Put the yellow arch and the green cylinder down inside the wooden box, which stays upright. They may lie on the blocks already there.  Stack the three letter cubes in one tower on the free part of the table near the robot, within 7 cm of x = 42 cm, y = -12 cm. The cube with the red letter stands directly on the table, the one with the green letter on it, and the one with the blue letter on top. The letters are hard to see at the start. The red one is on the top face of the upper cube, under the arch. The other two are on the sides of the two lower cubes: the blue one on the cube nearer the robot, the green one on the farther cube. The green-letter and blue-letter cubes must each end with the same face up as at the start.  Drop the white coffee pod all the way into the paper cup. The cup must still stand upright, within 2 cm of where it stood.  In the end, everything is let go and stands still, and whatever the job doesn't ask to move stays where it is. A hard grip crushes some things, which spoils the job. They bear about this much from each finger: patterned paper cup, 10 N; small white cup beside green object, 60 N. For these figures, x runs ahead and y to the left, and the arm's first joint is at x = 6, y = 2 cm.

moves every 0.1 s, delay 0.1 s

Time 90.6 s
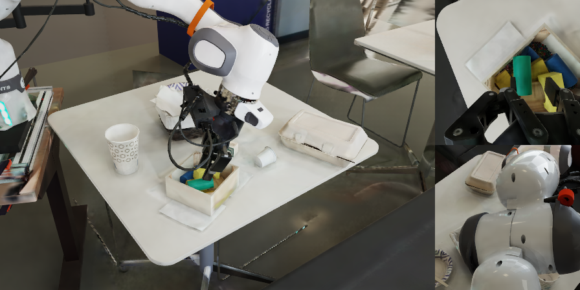C535 R494654441466594492477500597045e418550502

hold
hold
R500489500
R500478500
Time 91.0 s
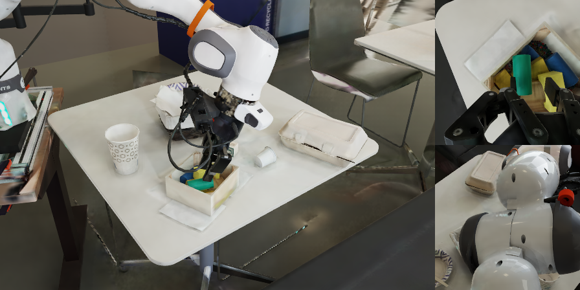C535 R494655441466594492477500597045e418550502

R502466510502498495512
R504456521503495492512
R504463536504494491510
R501475548505493492500
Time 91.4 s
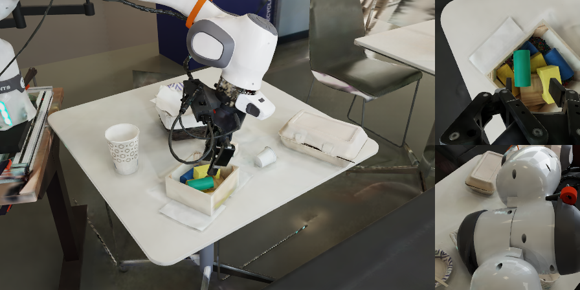C535 R497648442472596492476501597056e417546503

R499488554505493493500
R497499555504493493500
R496504553504493493500
R496504550503494494500
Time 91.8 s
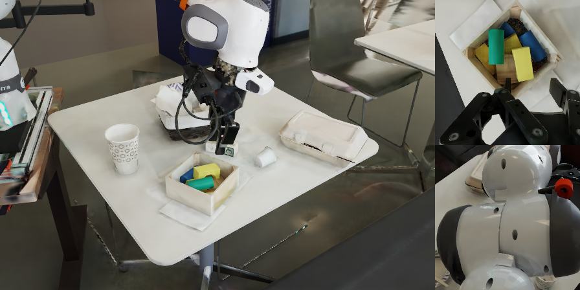C535 R501646457481598494471500596057e413536509

R496502549503495493500
R498501548503495493500
R498500547503495493500
R498499544503496493500
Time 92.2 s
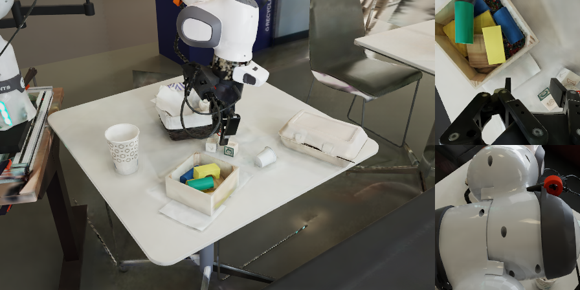C535 R503649472488599496465500594057e410531513

R497499539503496494500
R496498532502497495500
R496497525502497496500
R496496520502498497500
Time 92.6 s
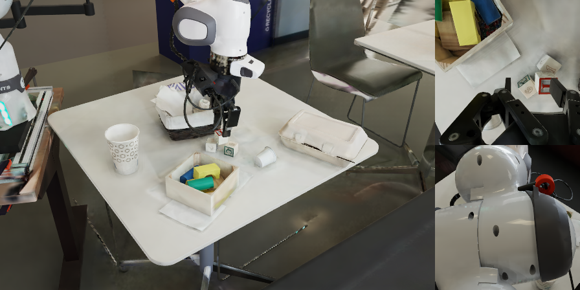C535 R505651483495600498462500592057e408528516

R495495512
R495495510501499498500
R496495509
R496495510500498498500
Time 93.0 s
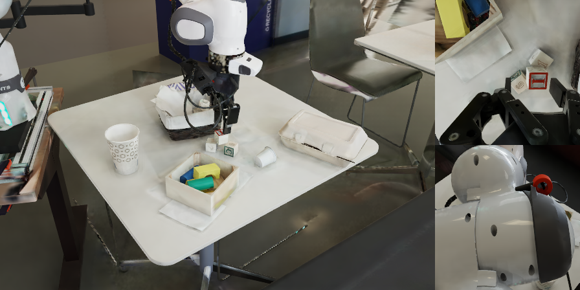C535 R505651488497600499461499592057e407527517

R496495511
R496495512501498498500
R496495511
R496495508
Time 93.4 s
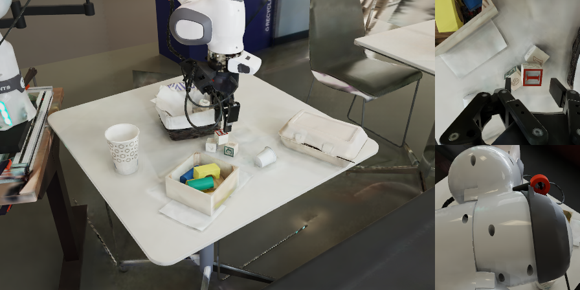C535 R506652491499600500460500592057e407526518

R496494504
R496494502
R495494501
R495494501
R495494501
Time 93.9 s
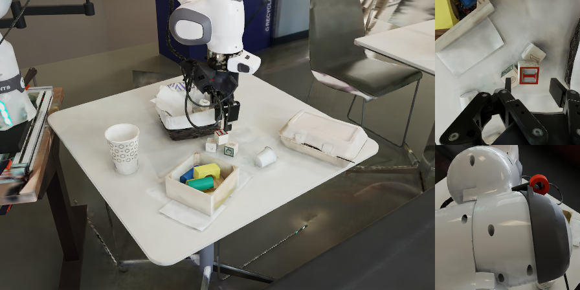C535 R506652492500600500460500592057e406526518

R496494501
R497496500
R498498499
R499500499
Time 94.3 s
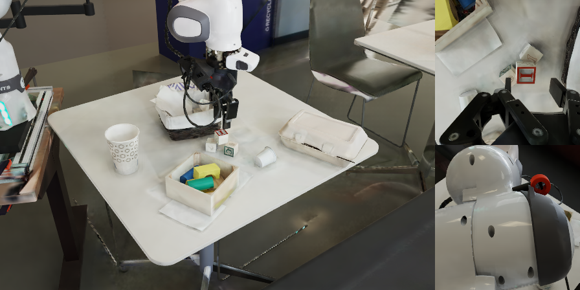C535 R505650493500600501460499592057e405525519

R499501498
hold
hold
hold
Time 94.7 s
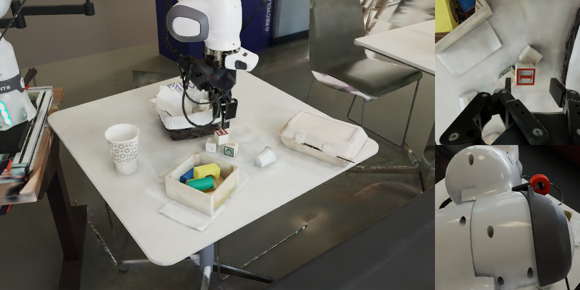C535 R504650492500600500460500591057e405524519

hold
hold
hold
hold
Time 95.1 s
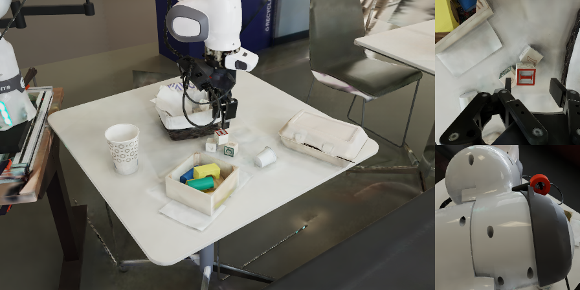C535 R504650492500600500459499591057e405525519

hold
R502512500
R503523500
R504533499
R504541499
R504533500
R504521501
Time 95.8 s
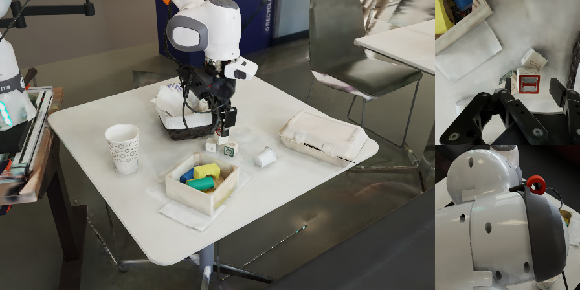C535 R504658492500600500459500591057e408527519

R505510502
R506503502
R506502502
R505502502
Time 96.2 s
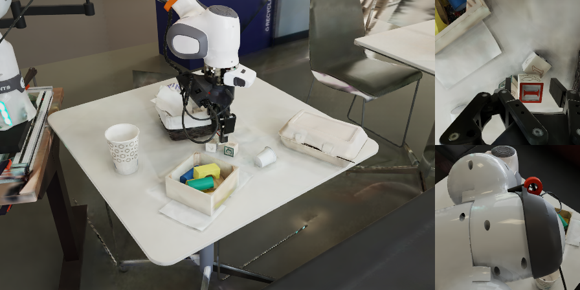C535 R504661492499600499459500591057e409529519

R505502502
R504503501
R503503500501500500460
R502503499500500500460
R502503498500500500460
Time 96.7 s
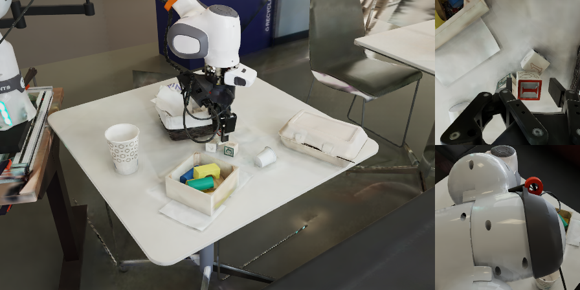C535 R504661493500600500459500591050e409529519

R502503499500500500460
R502503499500500500465
R501503499500500500470
R500503499500500500470
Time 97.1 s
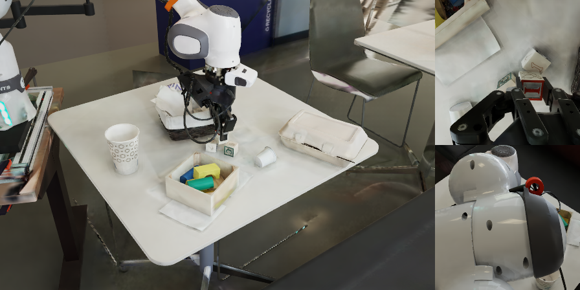C535 R505661492500600500459500591030e409530518

R499503499500500500470
R499503499
R499503499
R499503499
R499502499
R499490499
R499478499
R492459496499503500490
R484439494500506501490
R468439491500507501490
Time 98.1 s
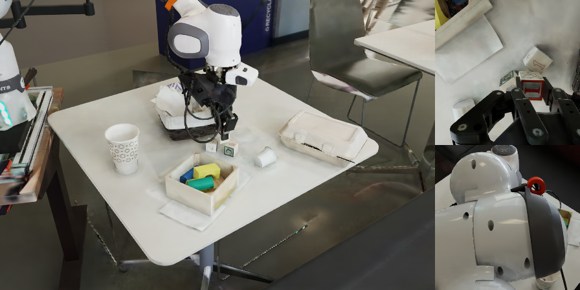C535 R506659491501600500460500592030e408529518

R453445490500508502490
R440457490499508503490
R445470495499506504490
R444478496499506503490
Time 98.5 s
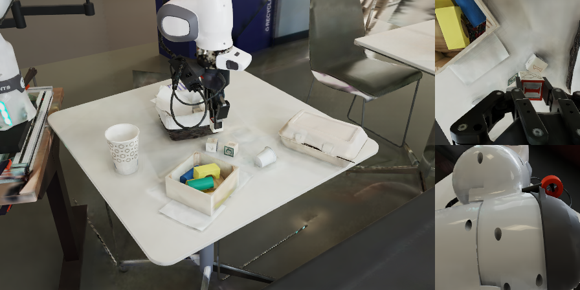C535 R499647486502600501465500594030e401520517

R444482495499506502490
R441483492499506501490
R450483494499505501490
R449482498499506500490
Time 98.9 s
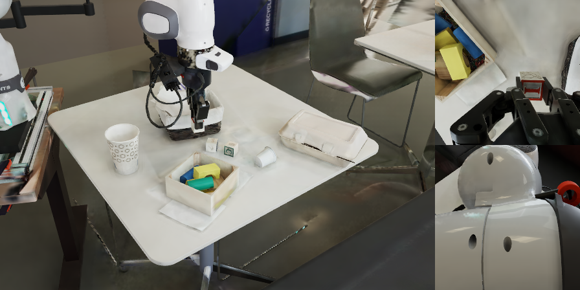C535 R487646483500600501469499595030e394515516

R447482502499506500490
R442482503499507499490
R451483505499506499490
R450482511500506499490
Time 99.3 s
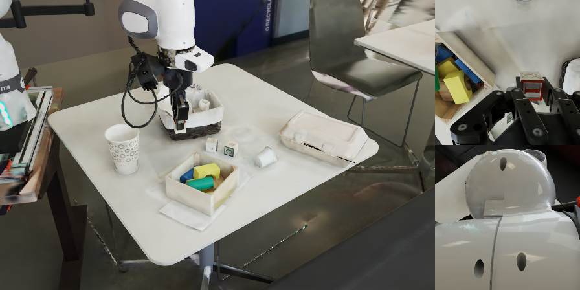C535 R475645481499600500473499596030e387510516

R448483517500506499490
R444483520500507499490
R453484519499506499490
R454484524500506499490
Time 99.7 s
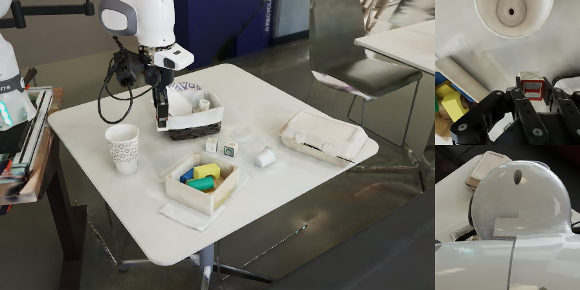C535 R463644483499600500478499597030e378505515

R455484529500506498490
R452485534500507498490
R460485529500506498490
R459487532500506498490
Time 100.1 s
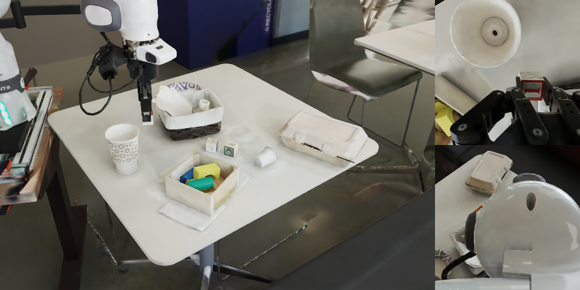C535 R452643490498600500483500599030e367501516

R459490534500506498490
R456492538500507498490
R463492532500505498490
R466502530500506498490
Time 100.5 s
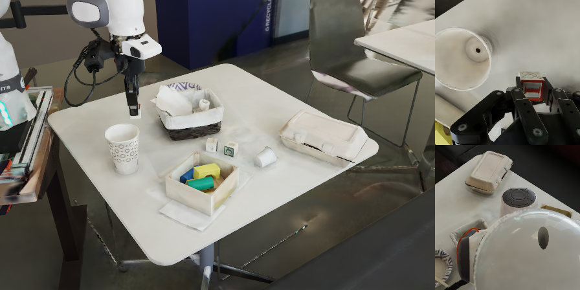C535 R444643497498600500487500599030e360499516

R469512527500507498490
R468522527500508498490
R474517522500506499490
R481523516500506499490
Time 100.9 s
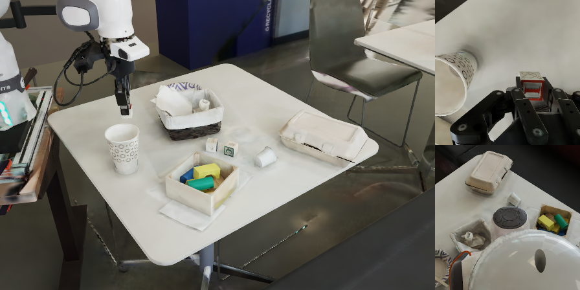C535 R436648503499600500492500600030e357499516

R489526511500506499490
R492528508500506500490
R493528508500506500490
R495523507500505500490
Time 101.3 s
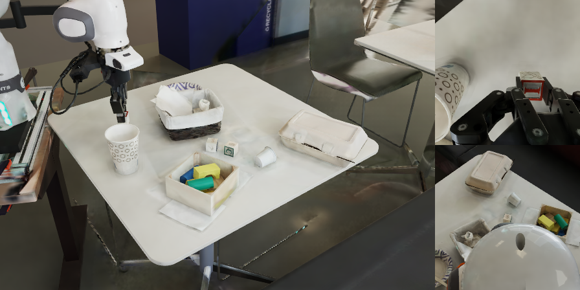C535 R433656505500600500496500600030e363500517

R496519507501504500490
R497514507501503500490
R498510506
R499507505
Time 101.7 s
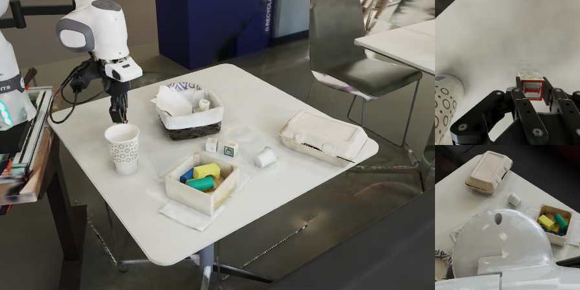C535 R432663506500600500500500600030e372502518

R500506505501501500490
R501505505
R501505504500502500490
R501503503
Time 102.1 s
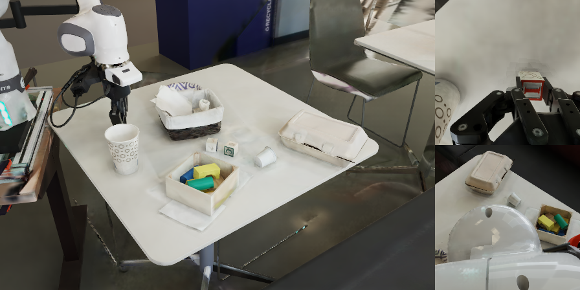C535 R432666506500600500501500600030e376504519

R501500503
R501497503
R501496504
R501495504
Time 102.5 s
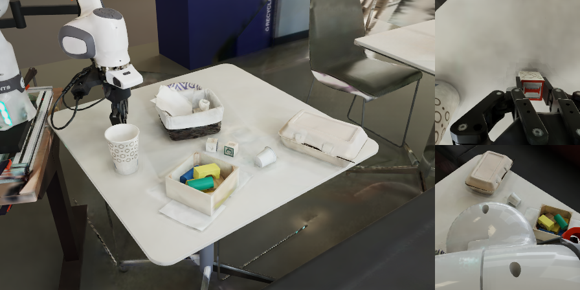C535 R432668506499600499501501600030e378505520

R501495505
R500495505
R500495505
R499495504
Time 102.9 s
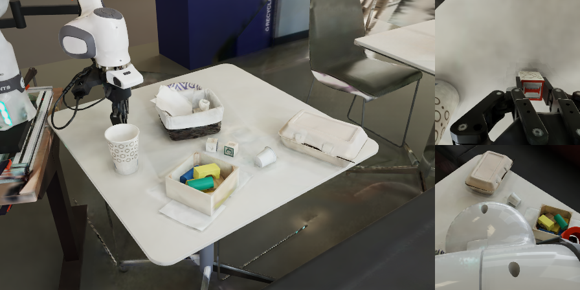C535 R432668506500600499501501600030e378505520

R499496502
R498496501
R497498500
R495499500
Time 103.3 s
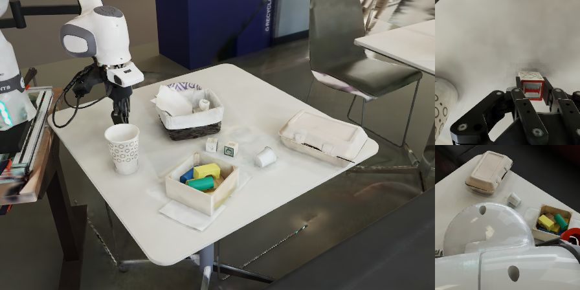C535 R433667507501600499502501600030e377505520

R495500500
R495500500
R497500500
hold
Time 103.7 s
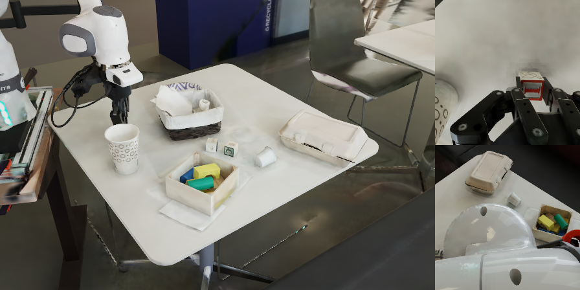C535 R432667507500600500502500600030e377504520

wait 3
R500504500
R500508500
R500508500
R500508500
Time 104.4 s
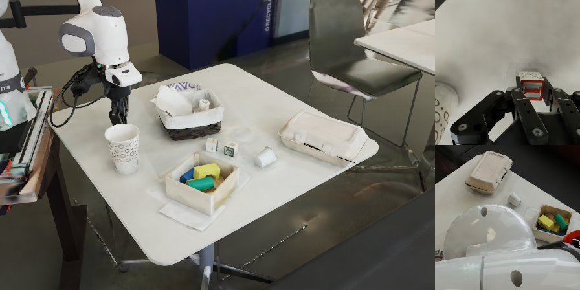C535 R432667507500600500503500600030e376504520

R501508499
R501508498
R502508498
R502508497
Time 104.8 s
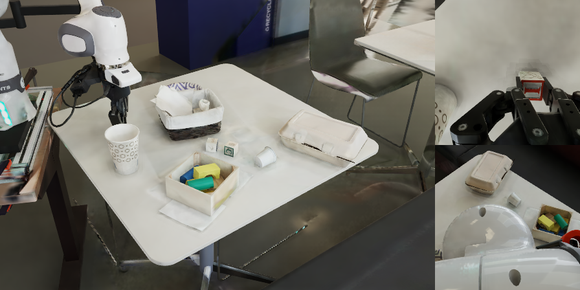C535 R431667508499600500504500600030e377504520

R503507497500498499525
R504506496500499499525
R504504497500499499525
R504502498499499499518
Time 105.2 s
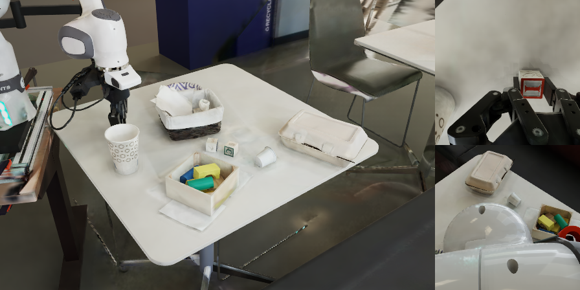C535 R431669507500600500502500600046e379505520

R504500499500500500509
R502499501
R501499501
hold
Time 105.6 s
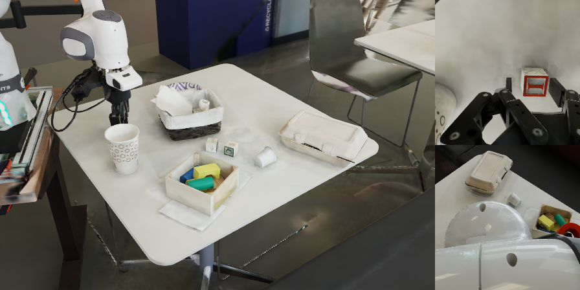C535 R432669507500600500502500600055e380506520

R499499501
R498499501
R498499501
R498499501
R498488501
R499476501
R500454501500502500500
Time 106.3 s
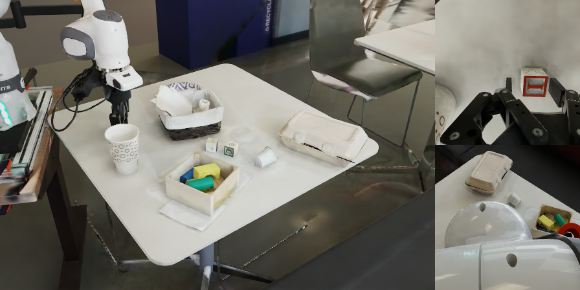C535 R432669507499600500501500600055e378505519

R500436502500504499500
R502422502500506498500
R504414503501508497500
R519421499501510497500
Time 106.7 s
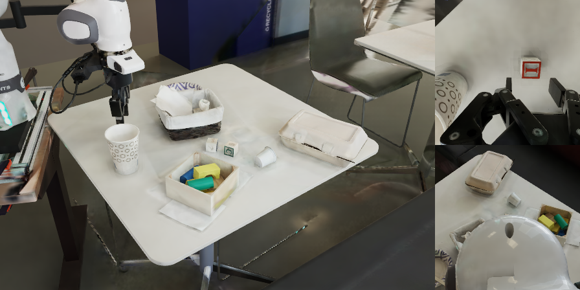C535 R434654506498600500504500600055e363500517

R533432493500511498500
R542456488499510499500
R546478485498509500500
R547495485499508501500
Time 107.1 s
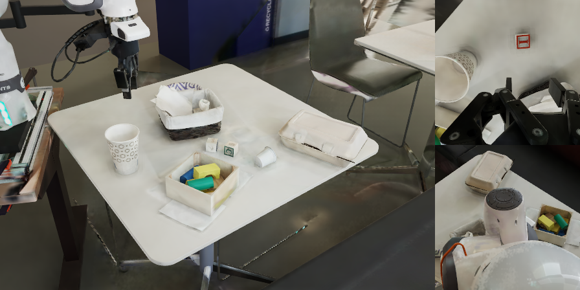C535 R443634505501600501512499599055e348498515

R535505489499507502500
R537509490499506503500
R540510490499506503500
R547508490500506502500
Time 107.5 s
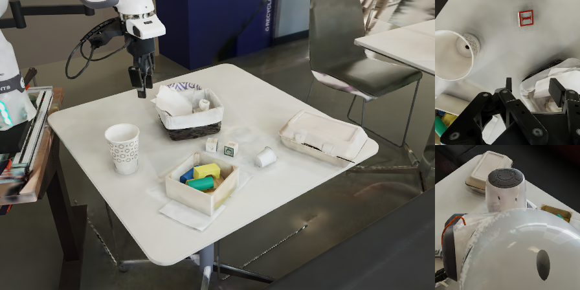C535 R454633502502600500518499598055e357499516

R539507492500505502500
R540507491500505502500
R542507491499504502500
R548507489499504502500
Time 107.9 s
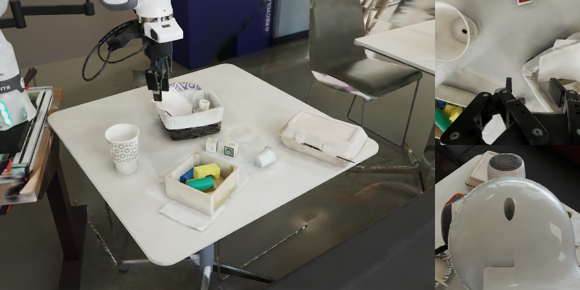C535 R465633499501600501523499597055e368501518

R539507491499503501500
R540508490500504501500
R542508490500504502500
R547508488500505502500
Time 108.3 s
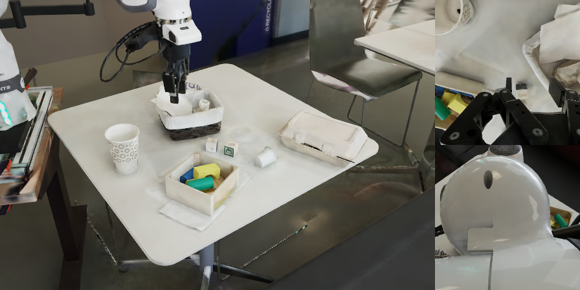C535 R477634497501600500527499596055e378505519

R539507488500504502500
R541509487499504501500
R543510487499504501500
R548510487500505501500
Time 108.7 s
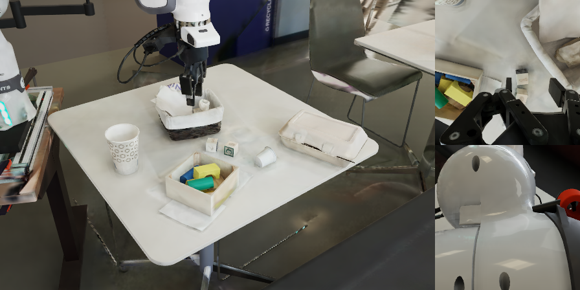C535 R488634494501600500530499595055e387510520

R539509489500504502500
R539516489500505502500
R540523490500506501500
R544528490500508501500
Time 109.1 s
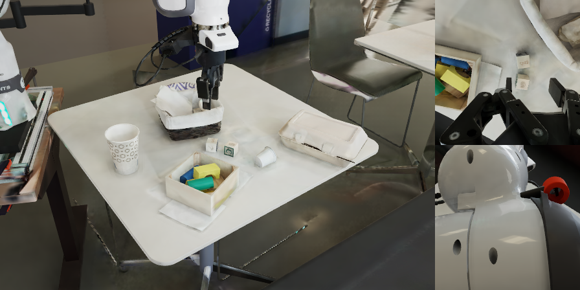C535 R500636491501600501534499594055e397517519

R534525492499507501500
R528531494499506501500
R521535496500506501500
R517536497500506501500
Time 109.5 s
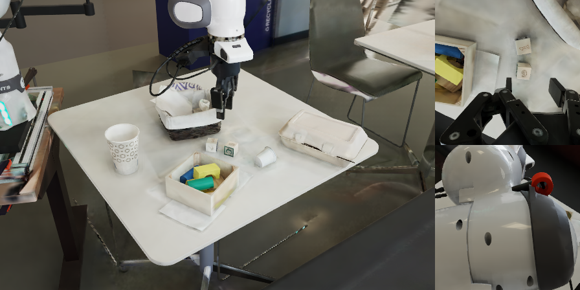C535 R507642489501600500537500593055e404523519

R515534496500506501500
R514528496499506500500
R512524497499505499500
R510520498499504499500
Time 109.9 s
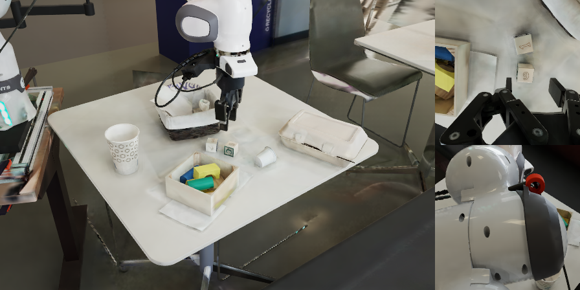C535 R510650489498600500541500591055e409529519

R509518498500504498500
R508517498500504498500
R508516497499504498500
R507516497499504498500
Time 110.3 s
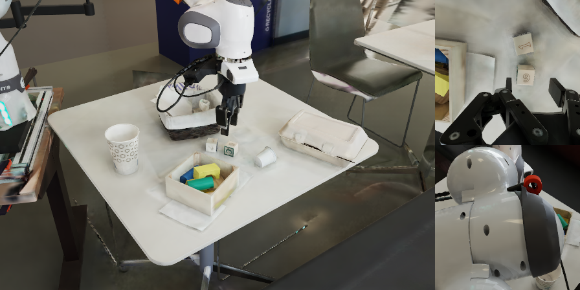C535 R510654489498600501542500591055e411531519

R507516498499503498500
R507514499499503498500
R507511498499503498500
R507509498499503497500
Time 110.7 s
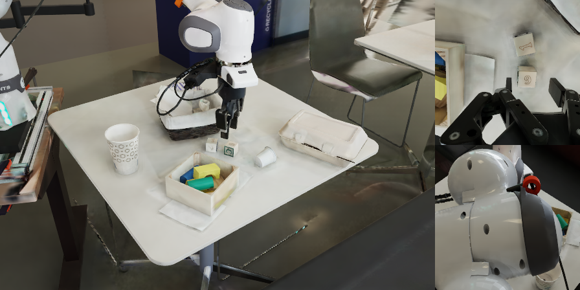C535 R510656489498600501543500590055e412533519

R507507498499503497500
R506507498499503498500
R505507498499502498500
R504507499
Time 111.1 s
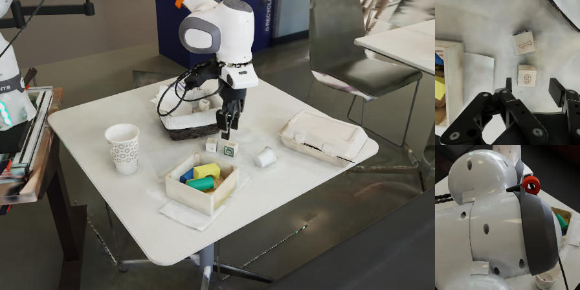C535 R511657488499600500544500590055e412533519

R503505499
R502502499
hold
hold
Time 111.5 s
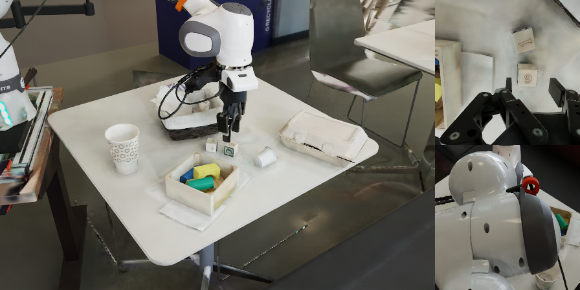C535 R512659488500600500545500589055e412534518

hold
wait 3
R499511500
R500522500500501500500
R501532500
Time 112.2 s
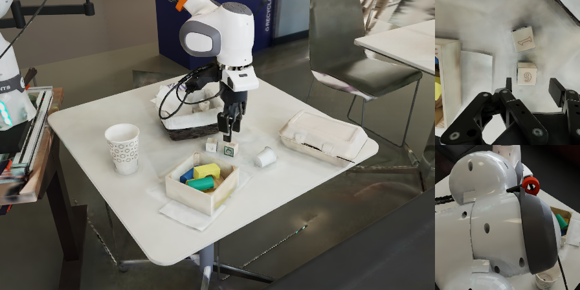C535 R512659488500600500545500589055e413535518

R503538499
R504529499
R504518499
R504507500
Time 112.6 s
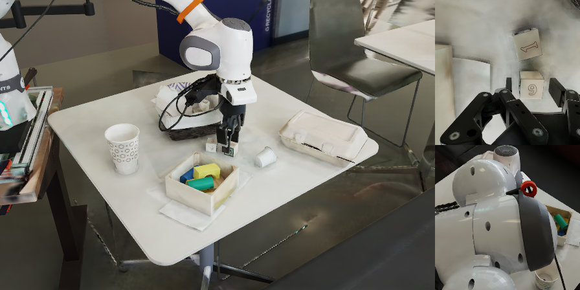C535 R511669488499600499545501589055e415539518

R504500500
R503499501
R501500501
hold
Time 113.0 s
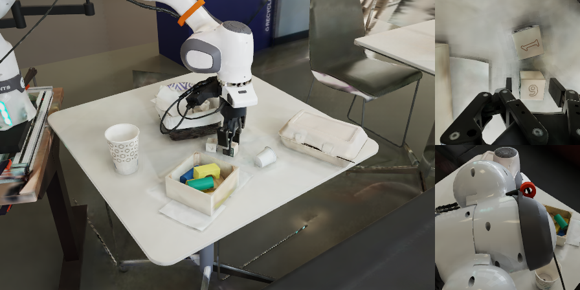C535 R512670488500600499545501589055e416540518

hold
R499501500501500500460
R499501500501500500460
R499501500500500500460
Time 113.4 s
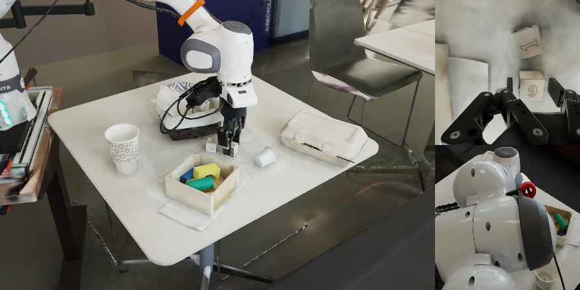C535 R512670488500600500546500589048e416540518

R499501500500500500460
R499501500500500500466
R499501500500500500470
R499501500500500500470
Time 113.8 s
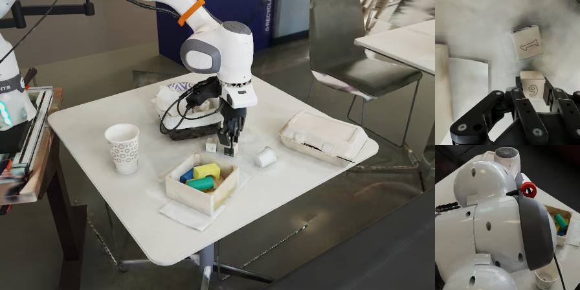C535 R512670488500600500546500589031e416540518

R499501500500500500470
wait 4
R499488500
R499475500
R496452500500497500490
R493431500500494500490
R474420499500491502490
